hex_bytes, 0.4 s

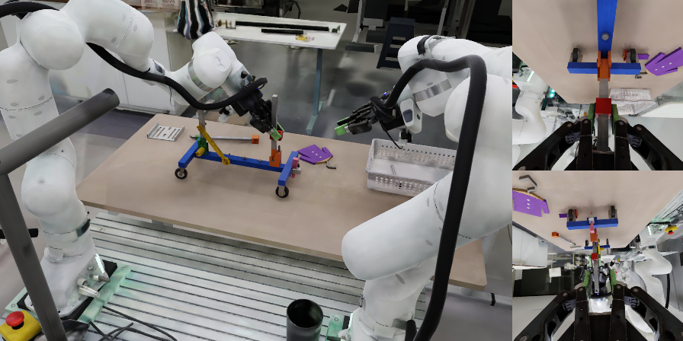R 236 595 1109, -79 57 24, -29 1 -96, 29. L 62 654 1183, 61 77 -19, 30 0 95, 23. Camera 829, 0 55 83, 100 0 0

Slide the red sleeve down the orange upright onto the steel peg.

800800800800800800A7085D7FD876800800800FEC
